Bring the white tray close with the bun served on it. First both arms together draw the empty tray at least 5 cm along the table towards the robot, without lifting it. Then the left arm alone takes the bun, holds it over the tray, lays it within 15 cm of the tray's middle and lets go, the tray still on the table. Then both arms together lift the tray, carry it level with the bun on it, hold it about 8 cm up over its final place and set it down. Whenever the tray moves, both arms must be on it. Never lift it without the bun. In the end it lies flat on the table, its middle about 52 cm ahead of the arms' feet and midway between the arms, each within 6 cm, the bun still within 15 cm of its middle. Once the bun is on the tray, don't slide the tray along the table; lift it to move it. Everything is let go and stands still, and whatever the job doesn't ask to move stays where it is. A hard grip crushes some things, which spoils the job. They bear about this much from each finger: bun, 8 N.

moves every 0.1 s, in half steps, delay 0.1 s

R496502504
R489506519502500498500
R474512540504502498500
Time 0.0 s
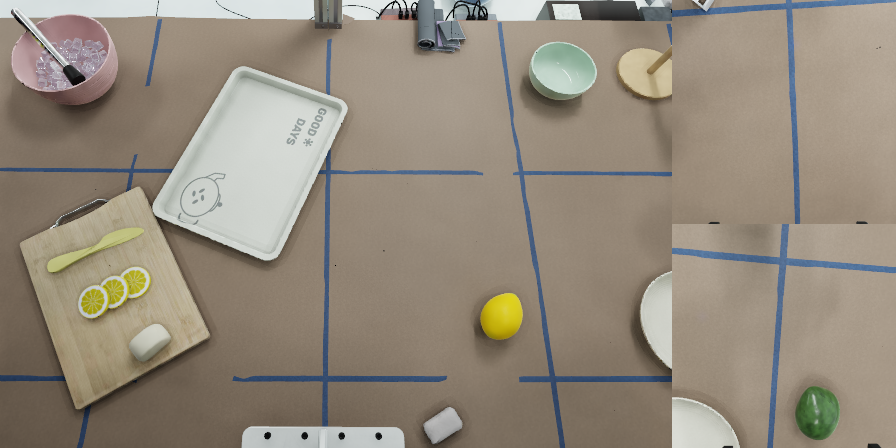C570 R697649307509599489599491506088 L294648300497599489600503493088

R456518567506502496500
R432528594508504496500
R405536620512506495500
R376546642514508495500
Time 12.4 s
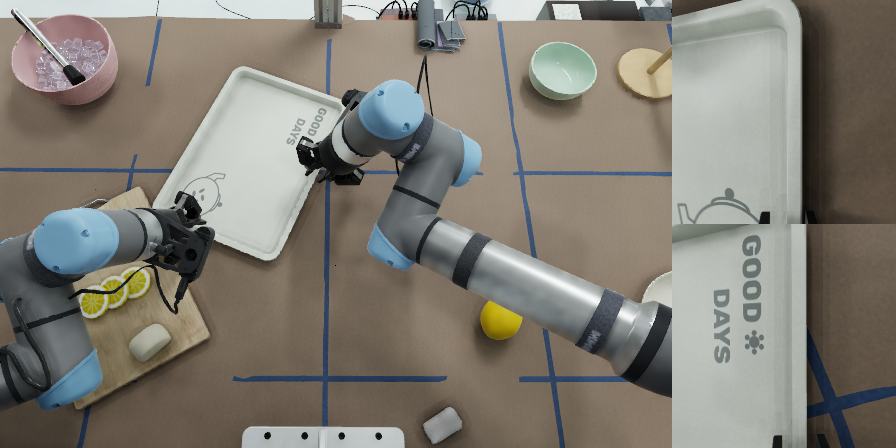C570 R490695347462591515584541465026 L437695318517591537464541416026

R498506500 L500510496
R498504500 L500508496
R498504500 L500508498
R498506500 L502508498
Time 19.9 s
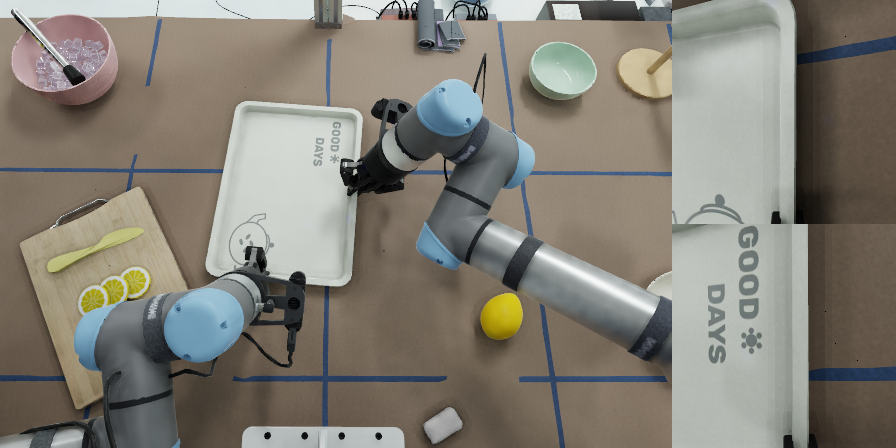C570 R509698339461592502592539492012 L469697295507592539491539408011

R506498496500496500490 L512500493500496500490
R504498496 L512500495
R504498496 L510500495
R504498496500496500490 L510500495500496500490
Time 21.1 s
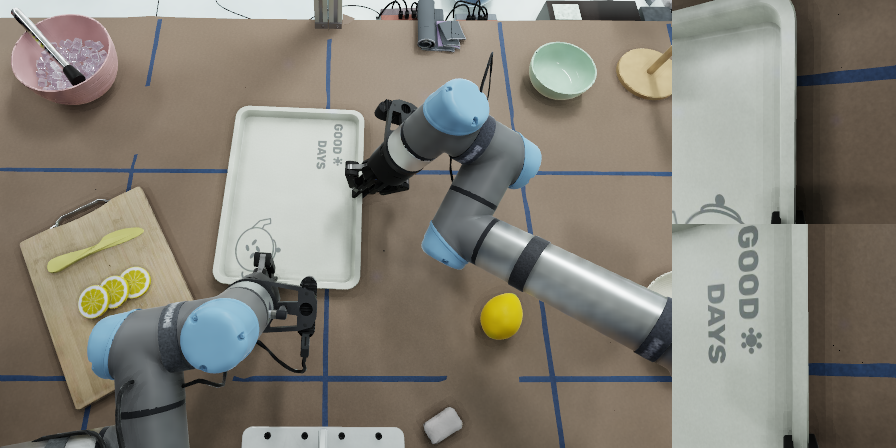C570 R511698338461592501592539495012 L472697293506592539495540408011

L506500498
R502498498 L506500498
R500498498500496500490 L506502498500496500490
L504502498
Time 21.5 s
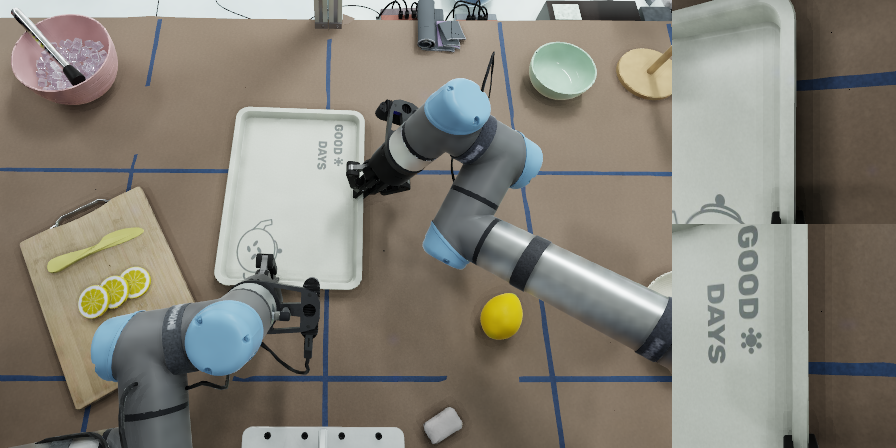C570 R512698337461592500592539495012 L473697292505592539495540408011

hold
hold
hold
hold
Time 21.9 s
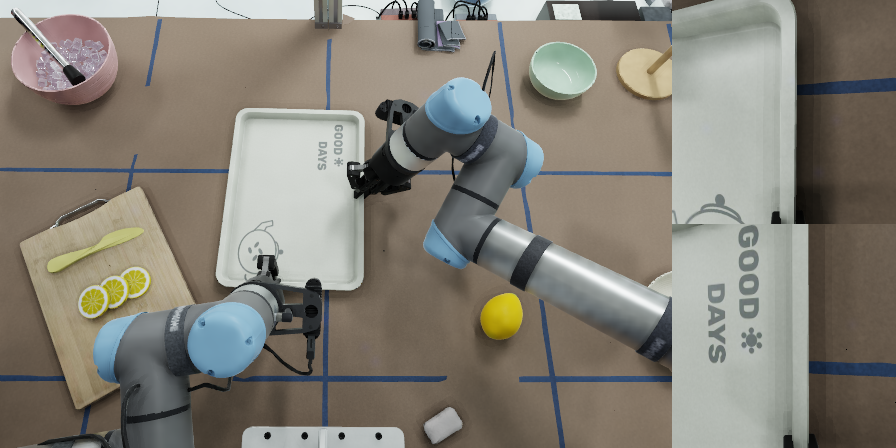C570 R512698337461592500592539496012 L474697292505592540496540408011

hold
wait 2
L498500502500500502514
L498500502500500502513
L498500502500500502513
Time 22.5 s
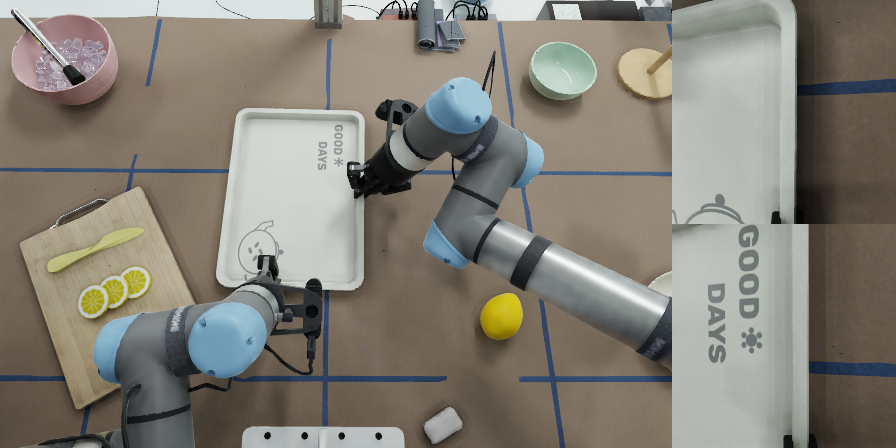C570 R512698337461592500592539497012 L474697292505592540497540408011

L498500502500500502513
L498500502500500502513
L498502502
L498502502
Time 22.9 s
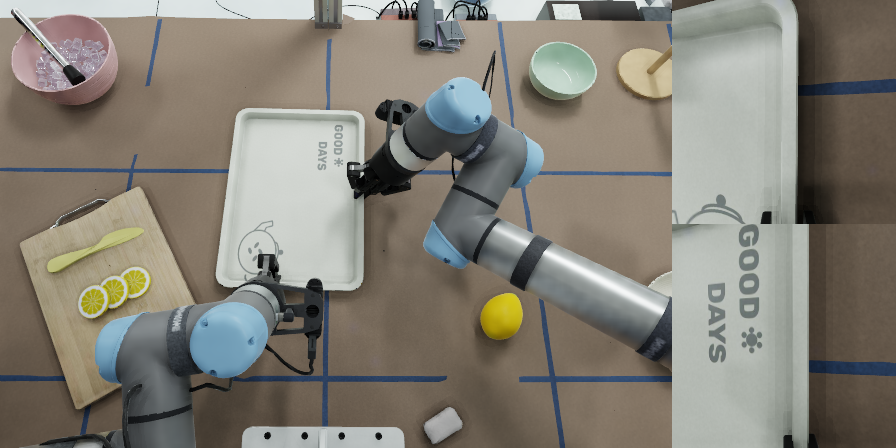C570 R512697337461592499592539497012 L474697292504592540496540408024

hold
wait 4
L500488496
L500480492
L497454482500500498540
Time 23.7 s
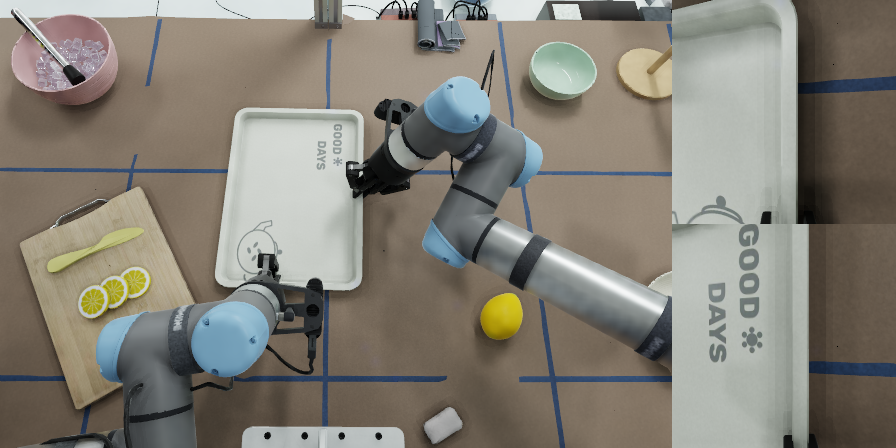C570 R512697337461592499592539497012 L474697292504592540496540408025

L496434470500500498540
L496418462500500500540
L495410456500500500540
L496418460500500500540
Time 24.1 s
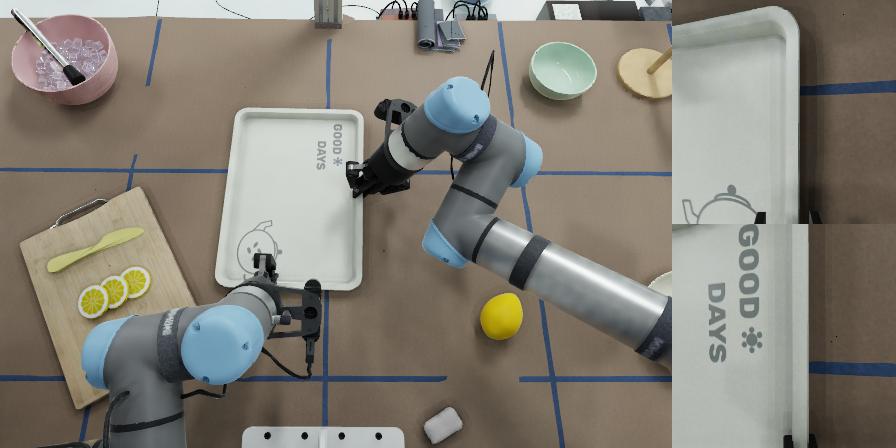C570 R512697337461592500592539497012 L473690290504592540496540408039

L496432464500502500526
L496454474500502500511
L497472482500502500508
L499484488498500500505
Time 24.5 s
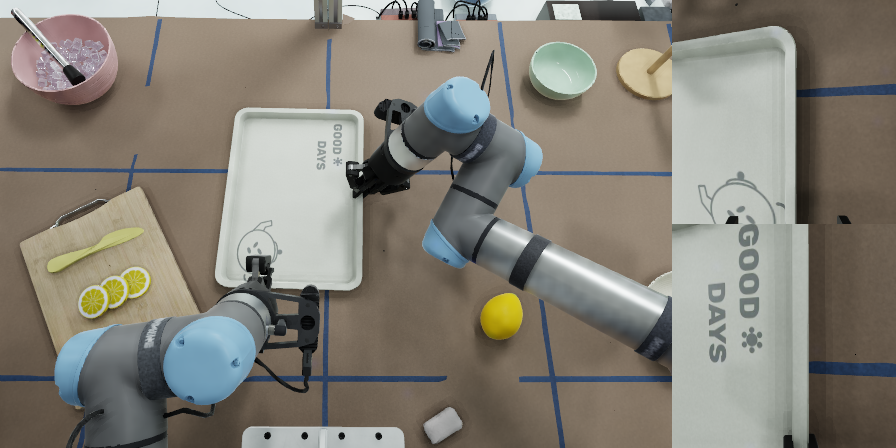C570 R512697337461592500592539497012 L473682286504592540496540408070

L500492492
L500498494
hold
hold
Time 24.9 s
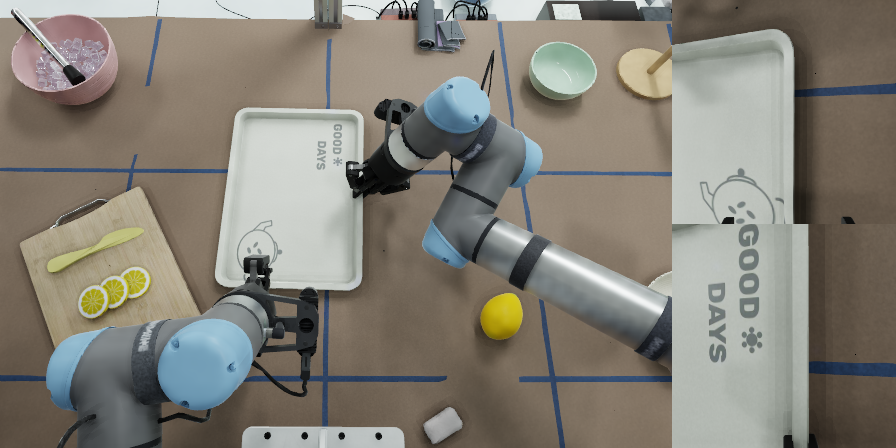C570 R512697337461592500592539497012 L473680285504592539496540408072

hold
hold
hold
hold
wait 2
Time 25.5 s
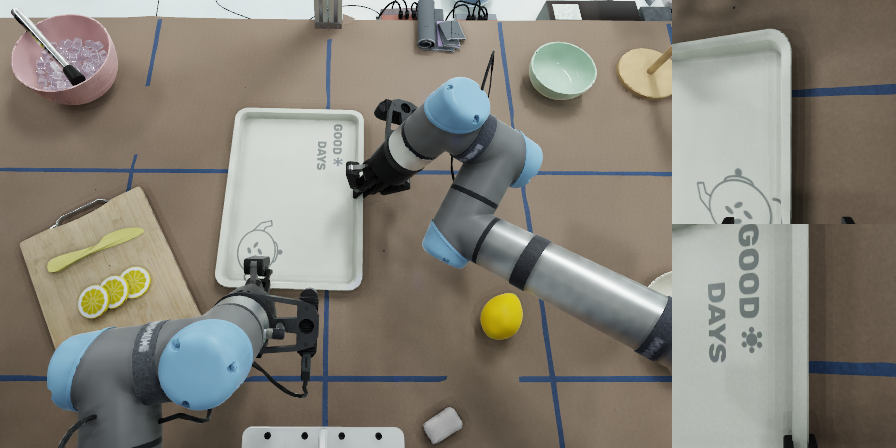C570 R512697337461592500592539497012 L473681285504592539496539408072

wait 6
L490500499500498498500
L465504492494488496500
L427510480486474493500
L382516465475458489500
L343514449467442486500
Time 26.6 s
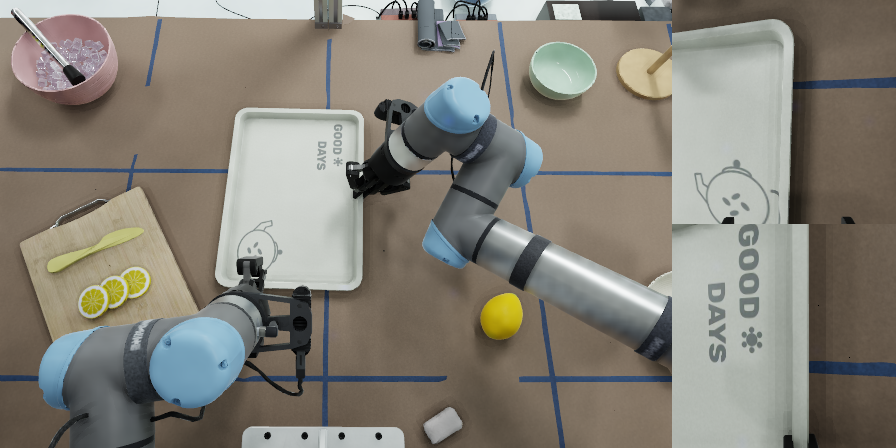C570 R512697337461592499592539497012 L467681284503593536503536407072

L312508433461430484500
L295496420457420485500
L292480410455414487500
L302468404455414489500
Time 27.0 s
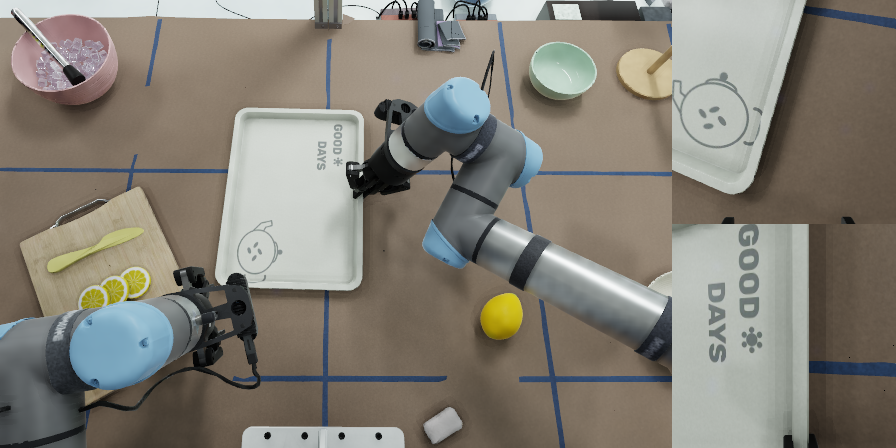C570 R512697337461592499592539497012 L448682277501597523528522407072

L322458407457418493500
L353456415464430496500
L392462432472446498500
L431472454482466499500
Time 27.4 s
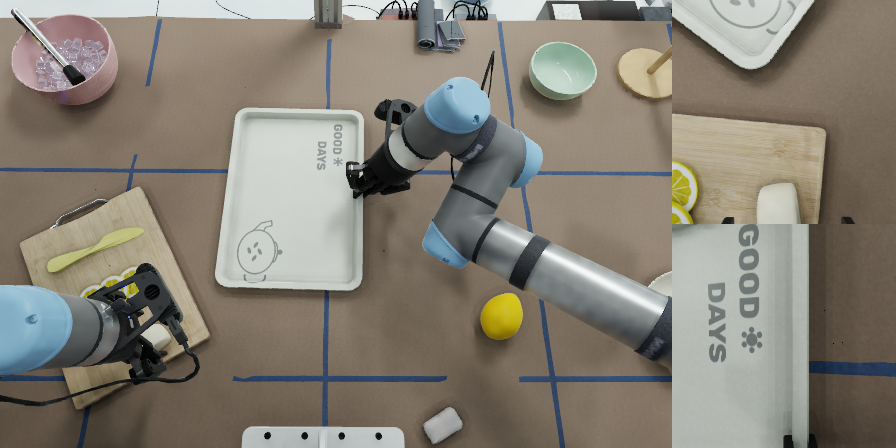C570 R512697337461592499592539497012 L424678265500600505561504421072

L460484472490480499500
L479490485494490500500
L490496493498494500500
L494498496
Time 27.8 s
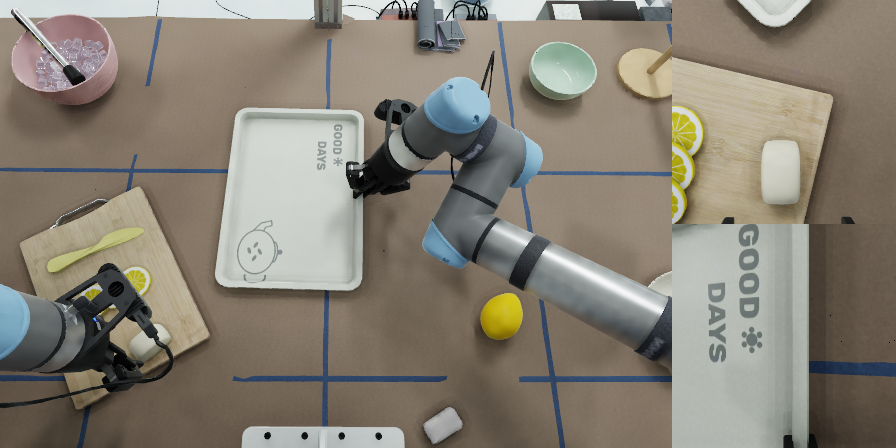C570 R512697337461592499592539497012 L420676262500600501567500426072

L496500496
hold
hold
hold
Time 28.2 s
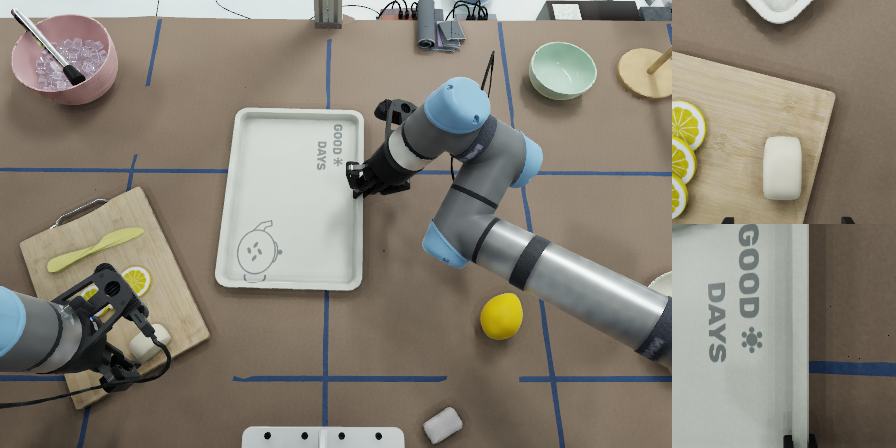C570 R512697337461592499592539497012 L419675262500600500568500427072

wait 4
L504510506
L509520509498502500500
L513530513
L513538517498504500500
L513540519
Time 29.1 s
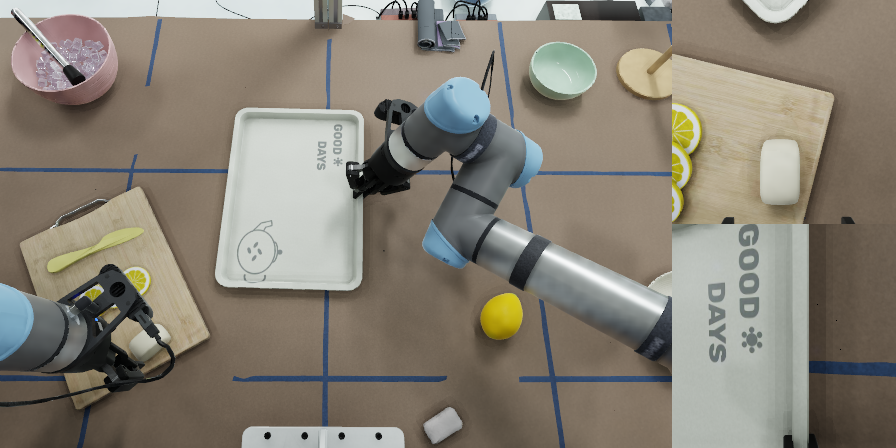C570 R512697337461592499592539497012 L420678263500600500568500426072

L513540519
L513540517
L511532515
L509532511
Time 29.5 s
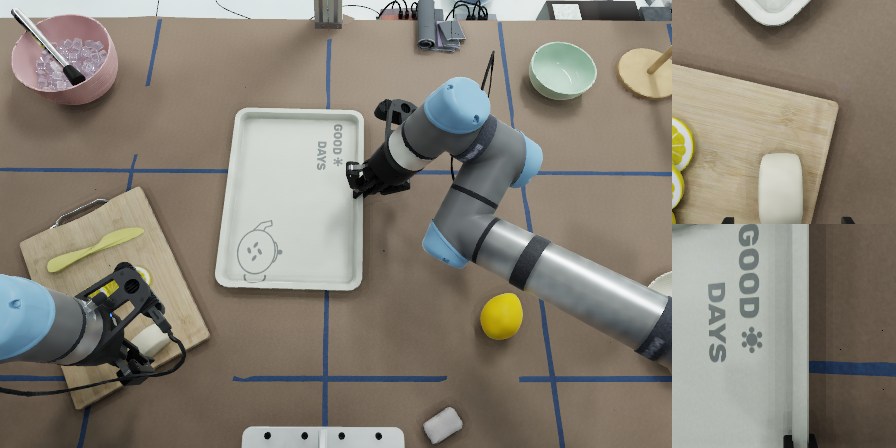C570 R512697337461592499592539497012 L422682264500600499567500426072

L505530510
L502528508
L502528506
L502526504
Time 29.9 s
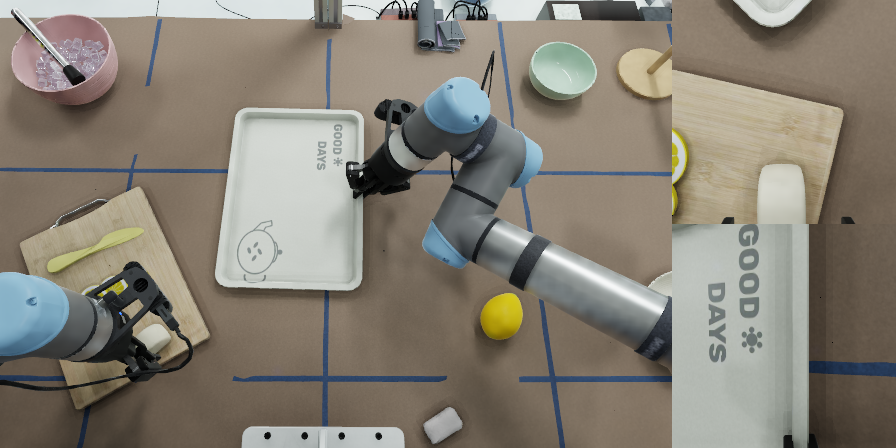C570 R512697337461592499592539497012 L422686265500600499567500425072

L502524504
L502522502
L502520502
L500520502
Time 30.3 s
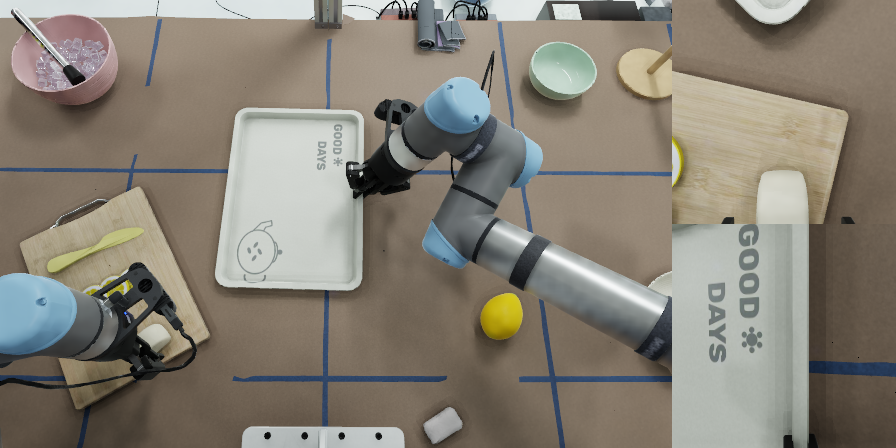C570 R512697337461592499592539497012 L423689266500600499567500425072

L500518502
L500516502
L500514502500502498500
L500512502
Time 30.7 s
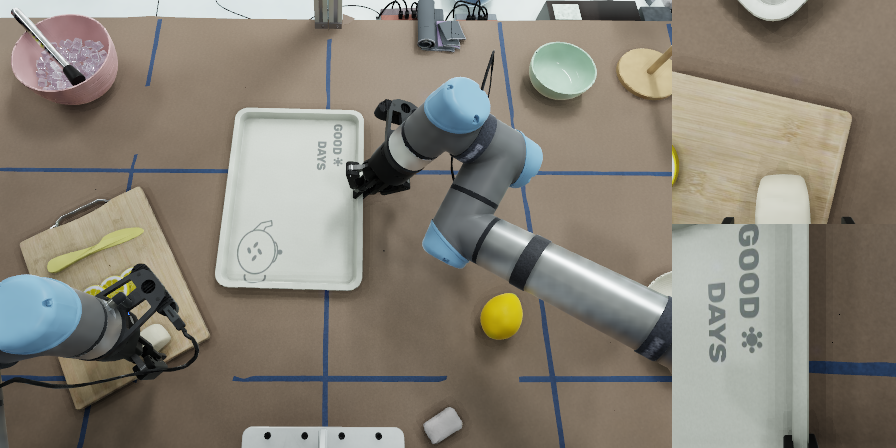C570 R512697337461592499592539497012 L423691266500600499567500425072

L500512500
L500512500
L498510500
L498510500
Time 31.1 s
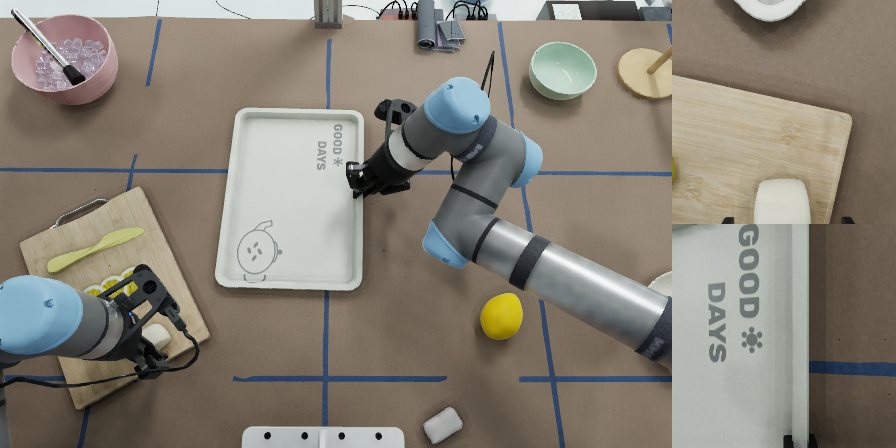C570 R512697337461592499592539497012 L423692266501600500566499425072

L498510500
L498510500
L500510500
L500510500
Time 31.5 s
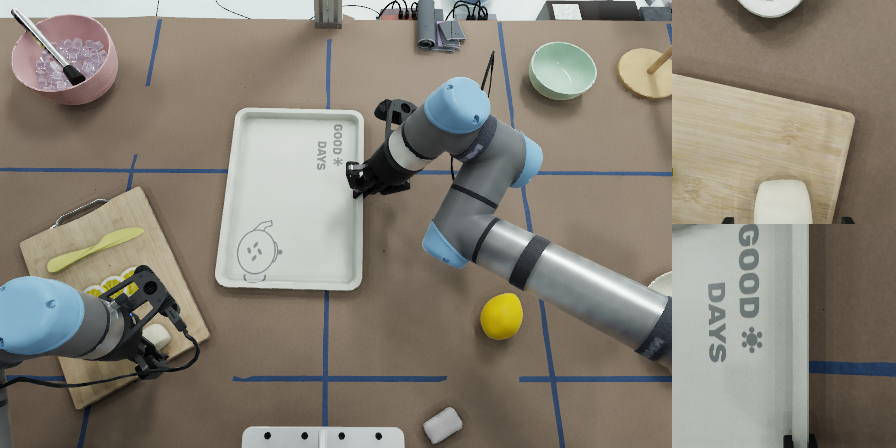C570 R512697337461592499592539497012 L423693266501600500566499425072

L500510500
L500510500
L500508500
L500506500500498500460
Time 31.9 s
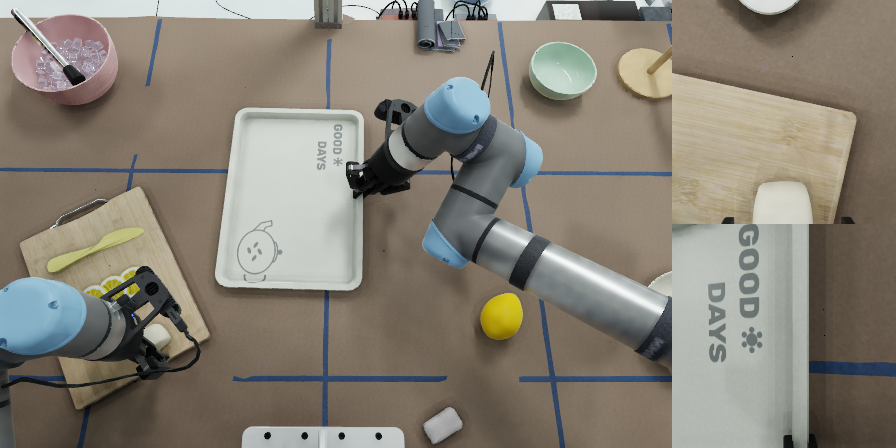C570 R512697337461592499592539497012 L423694266501600499566499425072

L500504500500498500460
L500502500500498500460
hold
L500500500500500502466
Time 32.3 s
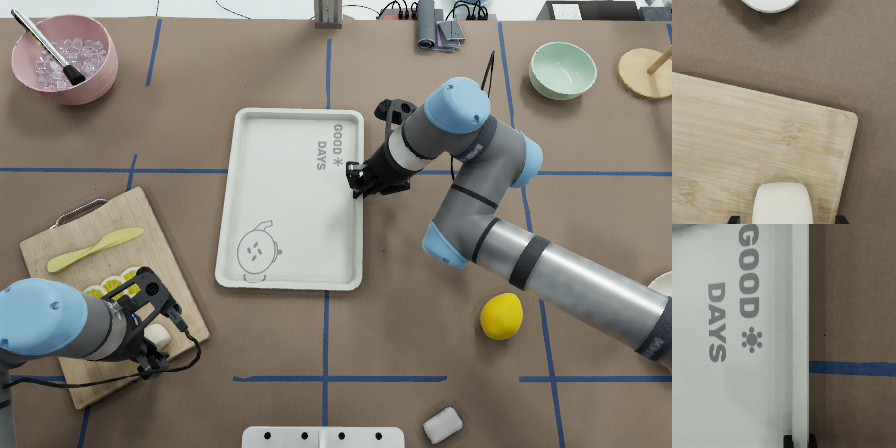C570 R512697337461592499592539497012 L423695266501600499566499425058

L500500500500500502481
hold
hold
hold
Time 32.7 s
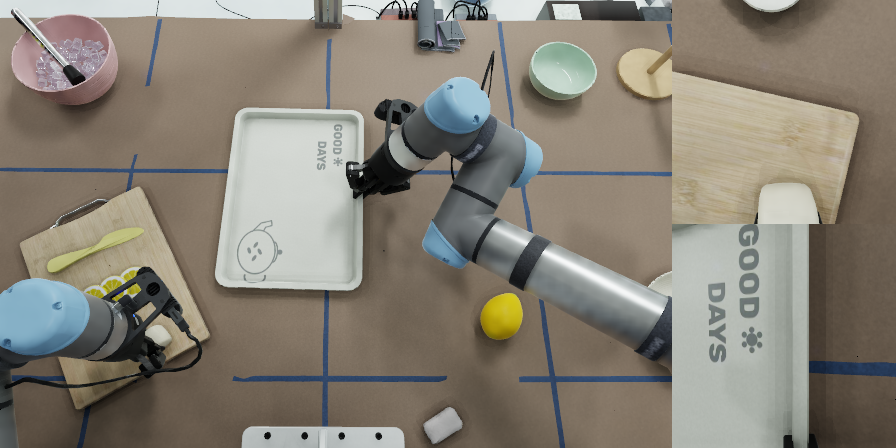C570 R512697337461592499592539497012 L423695266500600500567500425032

hold
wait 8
L500490500
L498478500
L500462502
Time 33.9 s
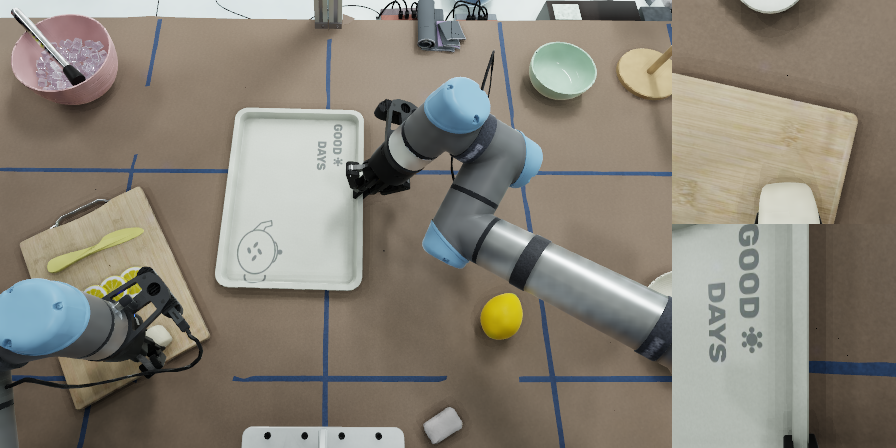C570 R512697337461592499592539497012 L423694266500600500566500425032

L500448504
L503438510
L507432514
L518422525
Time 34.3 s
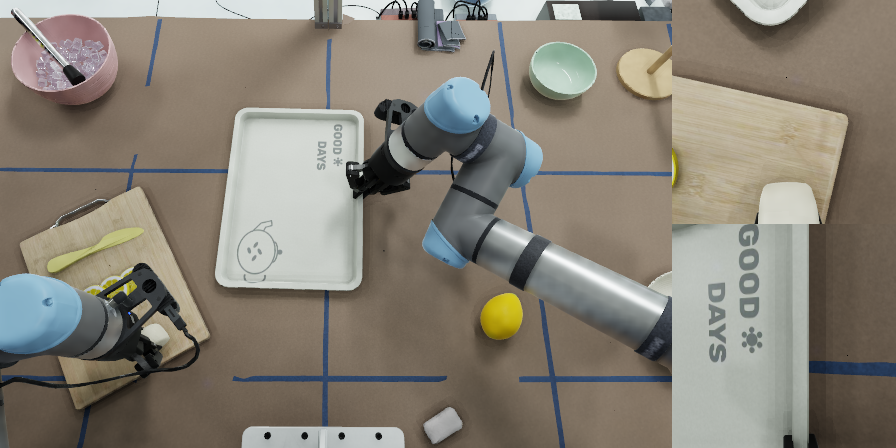C570 R512697337461592499592539497012 L424688266500600499566500425032

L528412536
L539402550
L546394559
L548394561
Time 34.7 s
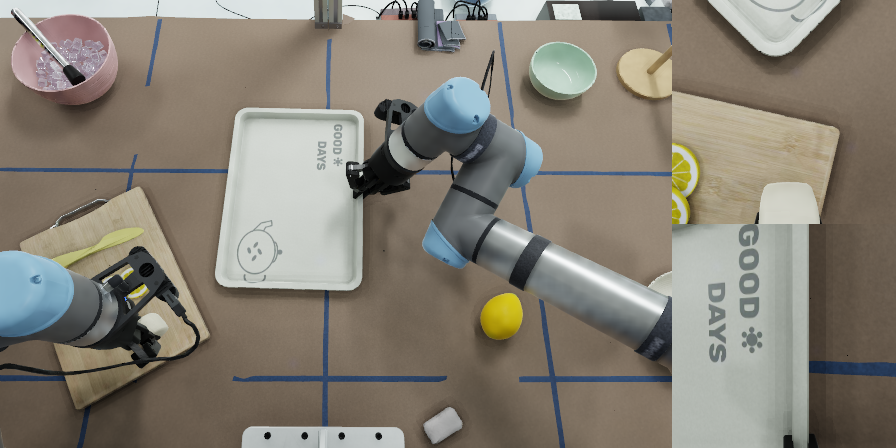C570 R512697337461592499592539497012 L427677271500600499566500425032

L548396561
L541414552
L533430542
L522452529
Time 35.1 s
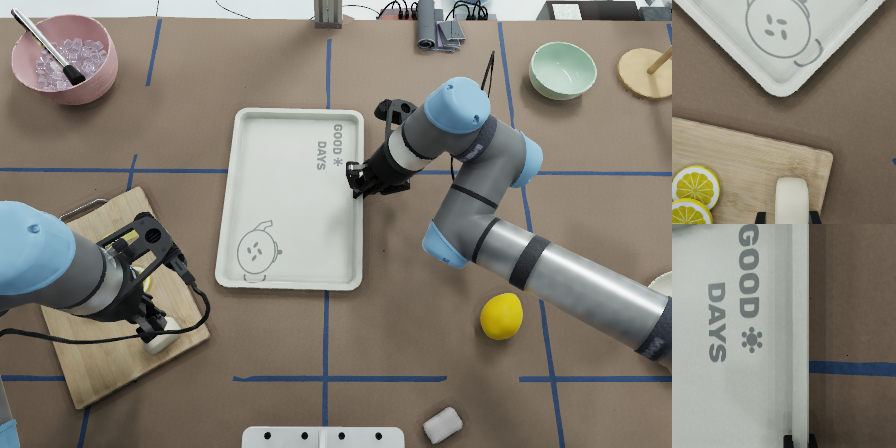C570 R512697337461592499592539497012 L433666277500600499566500425032

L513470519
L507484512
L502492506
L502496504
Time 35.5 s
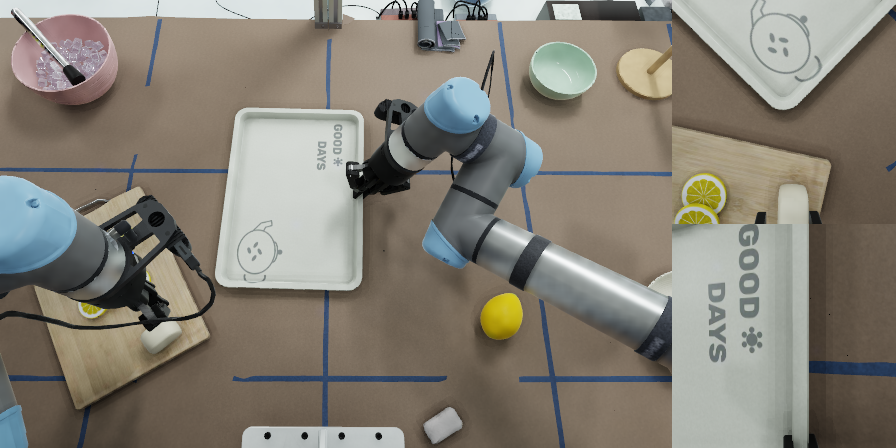C570 R512697337461592499592539497012 L434663279500600499566500425032

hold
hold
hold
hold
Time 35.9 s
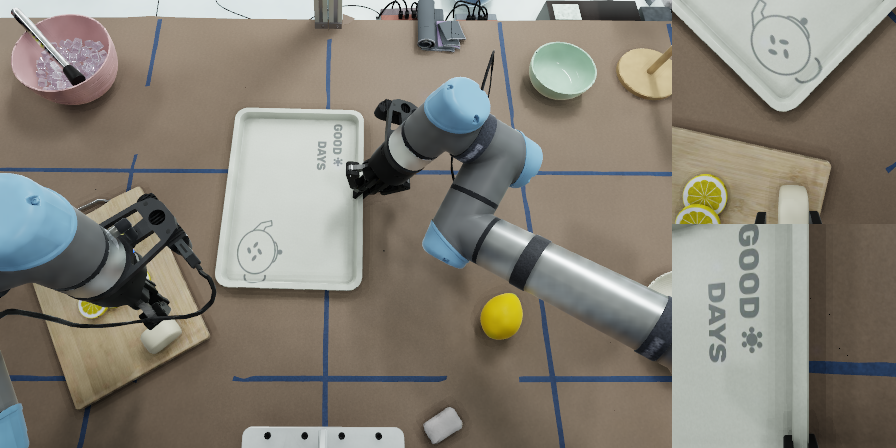C570 R512697337461592499592539497012 L435662280500600500566500425032

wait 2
L496510494500500500537
L491520491500500500537
L489530485500502500537
L487538479500502500537
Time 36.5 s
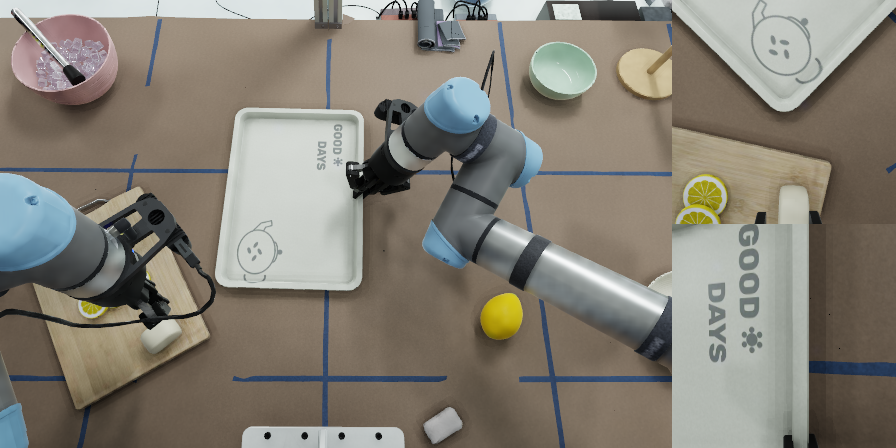C570 R512697337461592499592539497012 L434663280500600500566500425035

L487536481500502500530
L487538479500502500515
L485538479
L487536481
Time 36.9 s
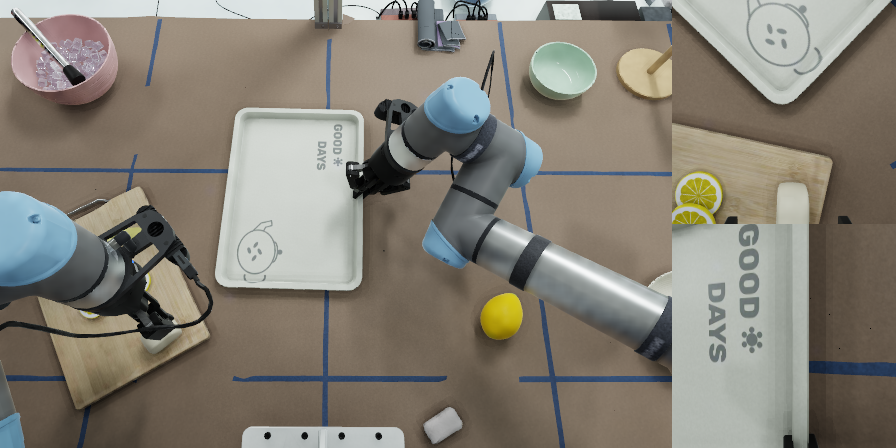C570 R512697337461592499592539497012 L433667277500600500566500425069

L487538479
L487540479
L487536481
L487538479
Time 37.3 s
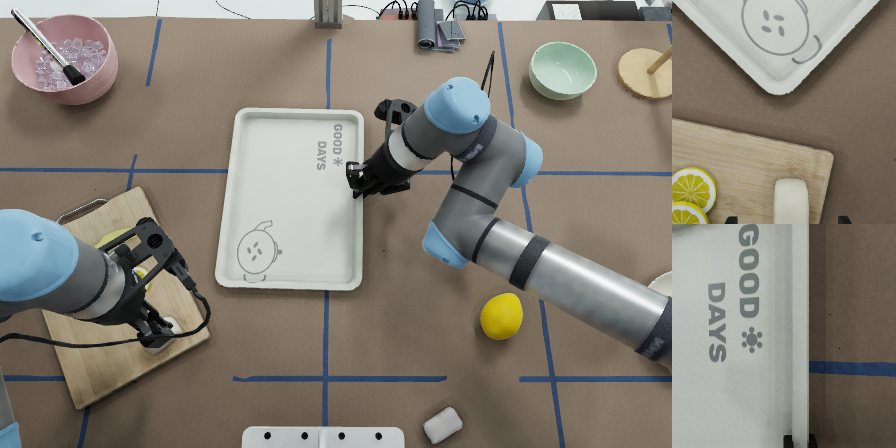C570 R512697337461592499592539497012 L431671275500600500566500425069

L485538479
L487536481
L487538481
L487540481
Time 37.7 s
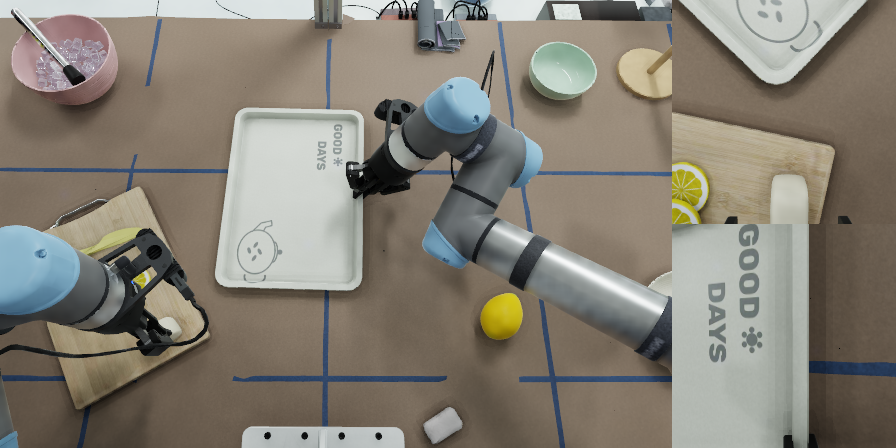C570 R512697337461592499592539497012 L430676273500600500566500425069

L489536483
L489540483
L489540485500502500500
L491542487
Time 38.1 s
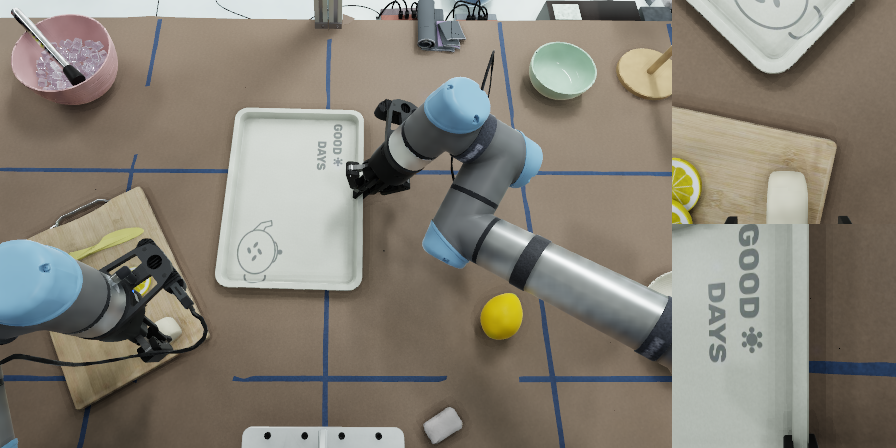C570 R512697337461592499592539497012 L429679271500600500566500425069

L493534488
L493532490
L496532492
L496532494
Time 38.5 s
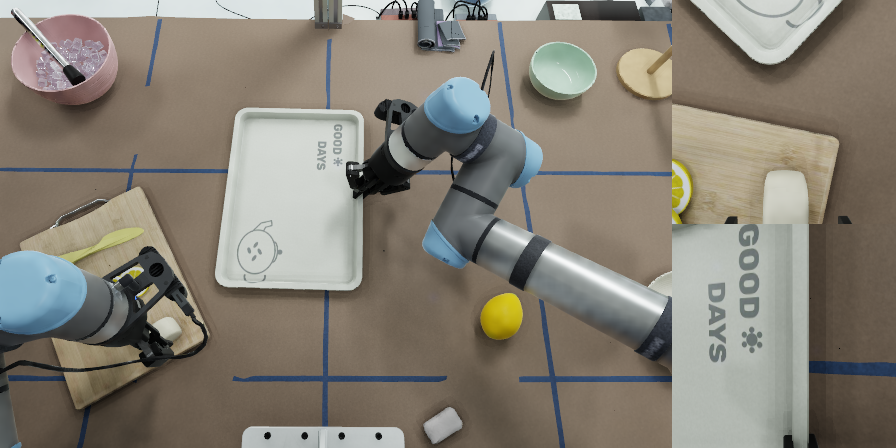C570 R512697337461592499592539497012 L428684270501600500565499424069

L498530496
L498528496
L498526496
L498524496
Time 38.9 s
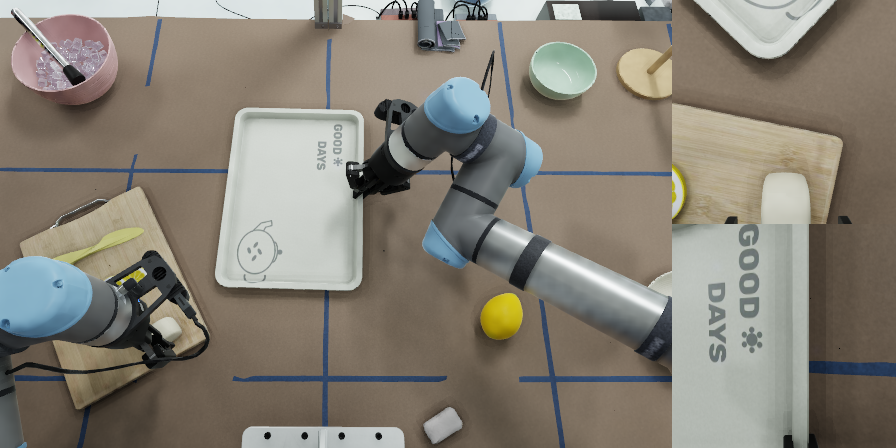C570 R512697337461592499592539497012 L427687270501600500565500424069

L500522496
L500522496
L500520498
L500518498
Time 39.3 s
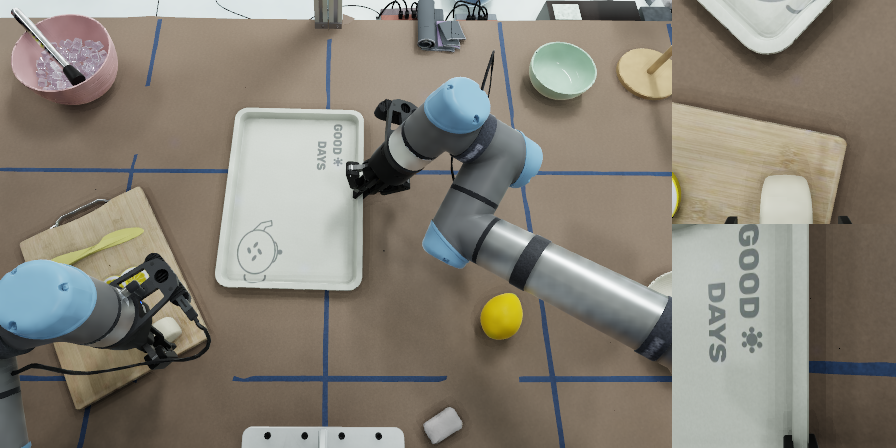C570 R512697337461592499592539497012 L427689270500600500565500424069

L500516498
L500514498
L500512498
L500512498
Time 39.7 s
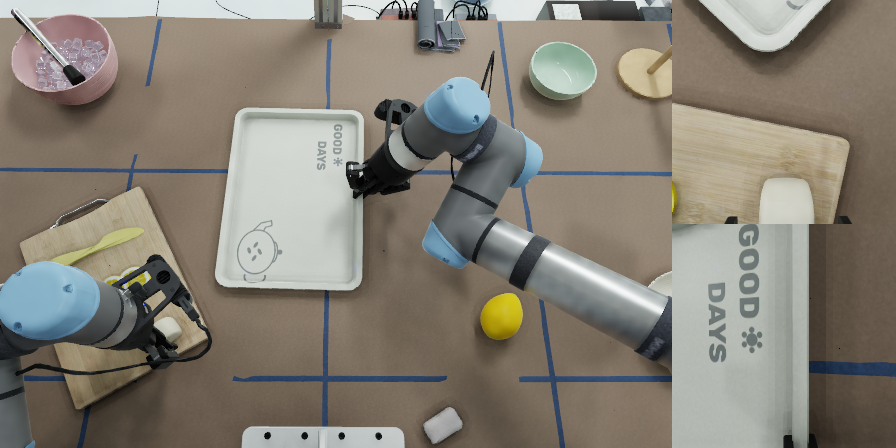C570 R512697337461592499592539497012 L427691270500600500565500424069

L500512498
L502510498
L502510498
L502510498
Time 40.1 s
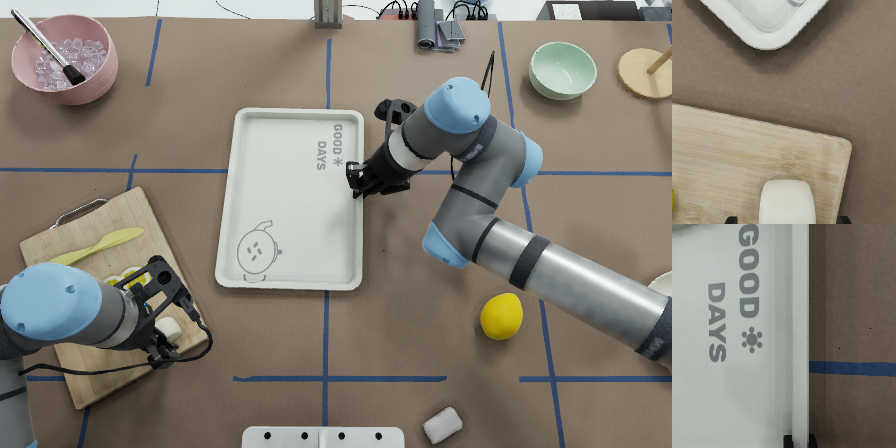C570 R512697337461592499592539497012 L427692270500600500565500424069

L500510498
L500510496
L500510496
L500512496
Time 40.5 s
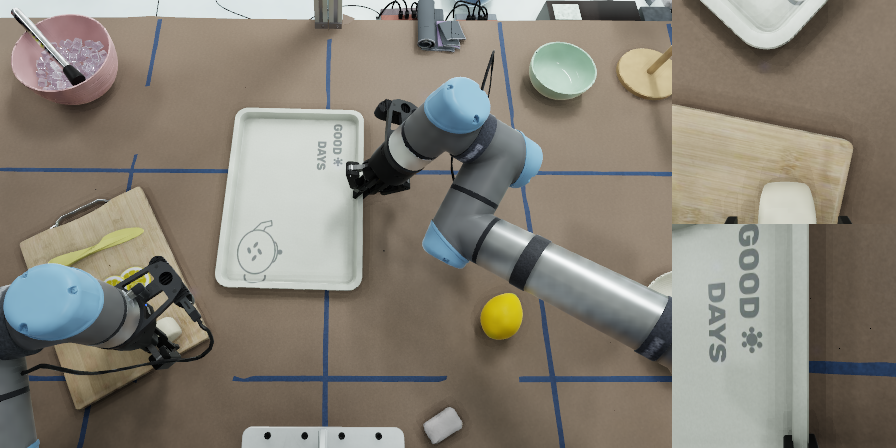C570 R512697337461592499592539497012 L427693270500600500565500424069

L500510498
L500508498500500500461
L500506498500500500461
L502504498500500500461
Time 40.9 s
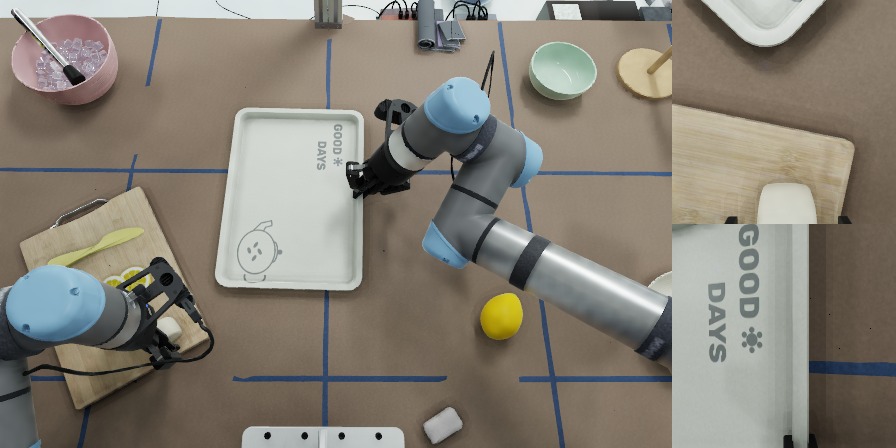C570 R512697337461592499592539497012 L427694270500600500565500424069

L502504498
L502502498500500500468
L500502498500500500483
hold
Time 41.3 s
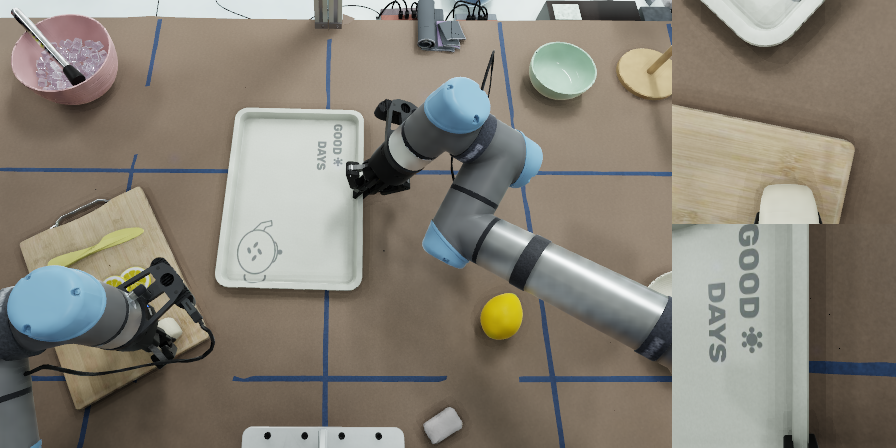C570 R512697337461592499592539497012 L427694269500600500565500424030

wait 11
L502488500
L502478500
L502460502
L502448504
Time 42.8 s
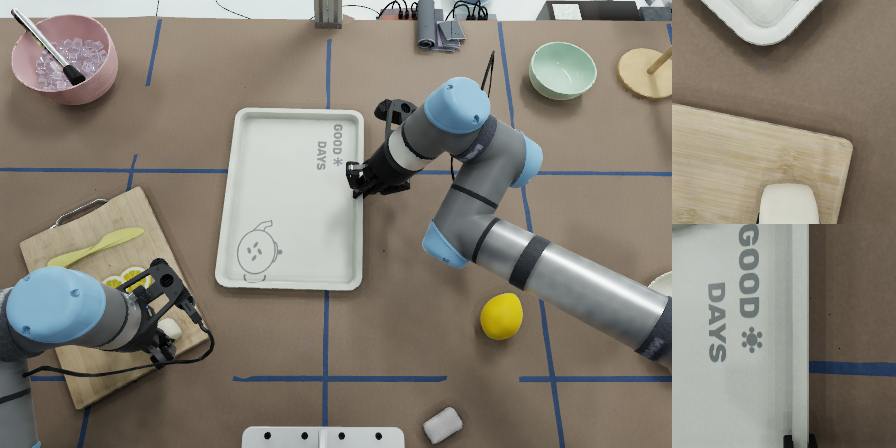C570 R512697337461592499592539497012 L427694269500600500565500424030

L507438510
L509432513
L520420525
L530410536
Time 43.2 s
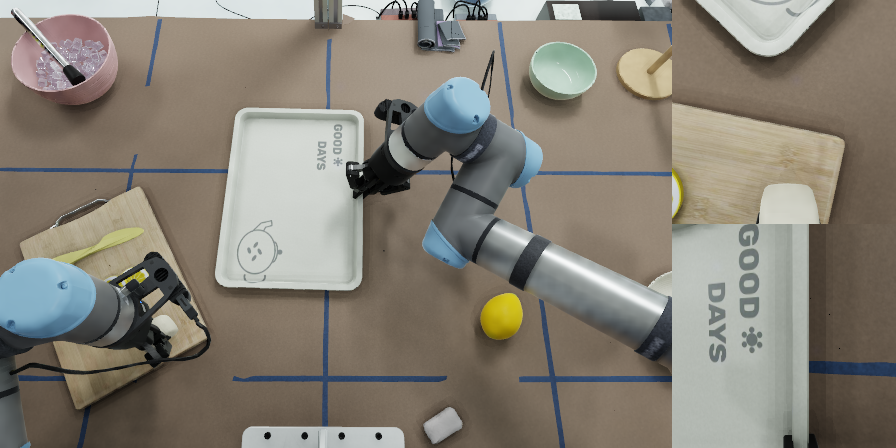C570 R512697337461592499592539497012 L428687270500600500565500424030

L541400548
L548394557
L550394561
L550396561
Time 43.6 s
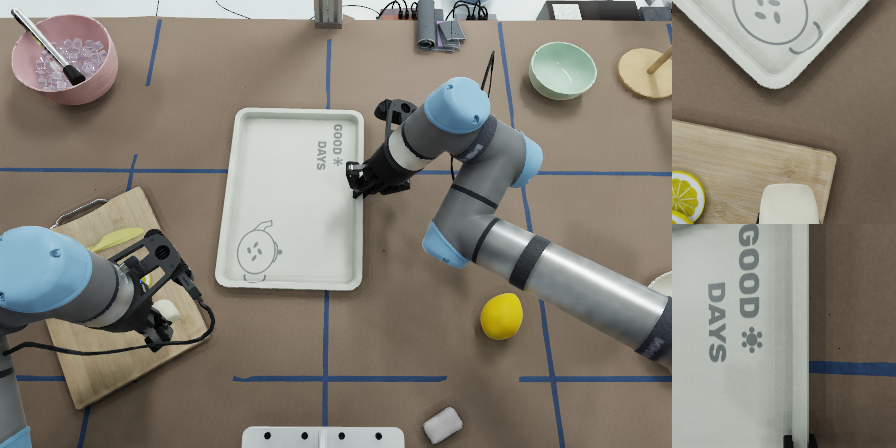C570 R512697337461592499592539497012 L432676275500600500565500424030

L543412551
L535428542
L524452529
L515470519
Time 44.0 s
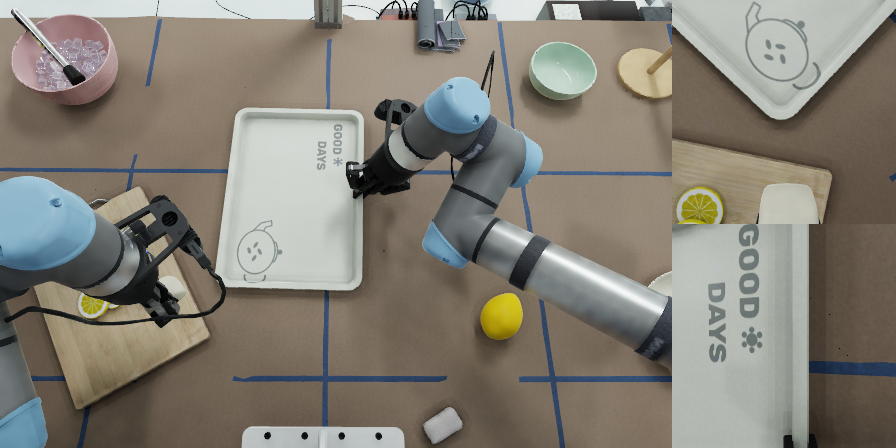C570 R512697337461592499592539497012 L437664282500600500565500424030

L509482511
L506490506
L504494504
L502496502
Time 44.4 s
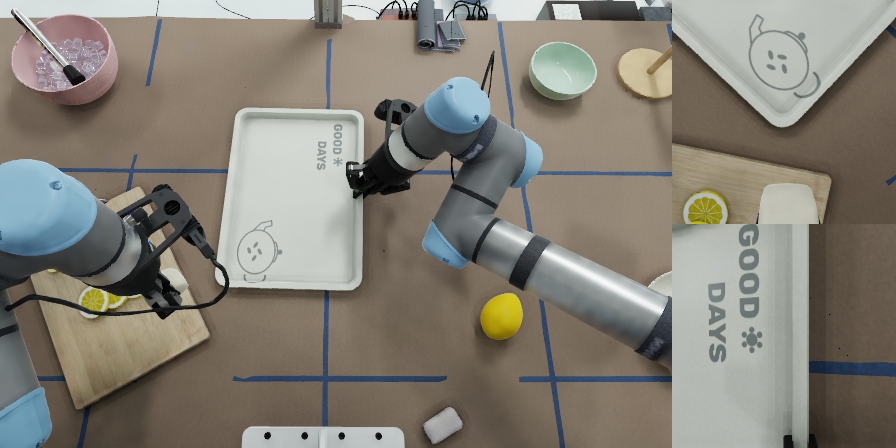C570 R512697337461592499592539497012 L438662283500600500565500424030

hold
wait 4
L504508506500498500500
L518524525500488500500
L537546554500474500500
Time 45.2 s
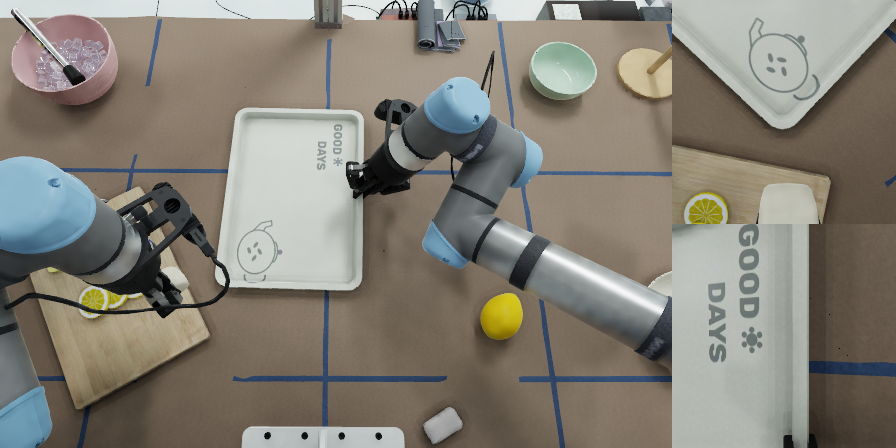C570 R512697337461592499592539497012 L439662284501600500565500424030

L561568588500458500500
L582588623500442502500
L600598654500428502500
L609602678500418502500
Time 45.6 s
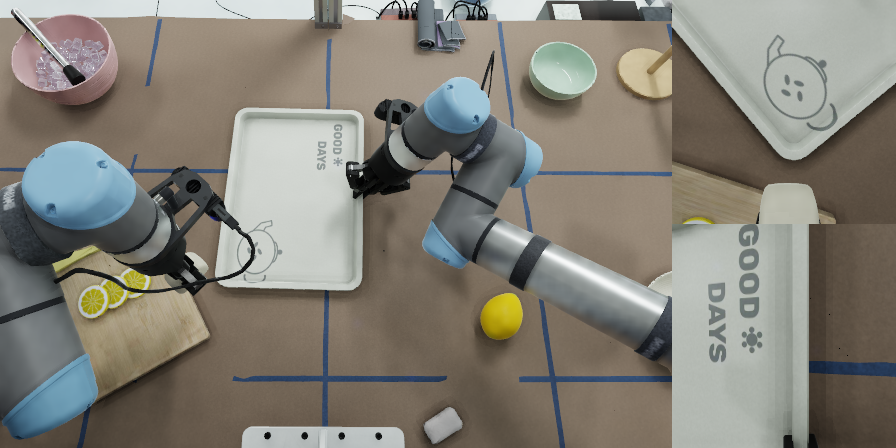C570 R512697337461592499592539497012 L445669293500600500576500435030

L614596691500412500500
L610584696500412500500
L602570690500414500500
L591552673500422500500
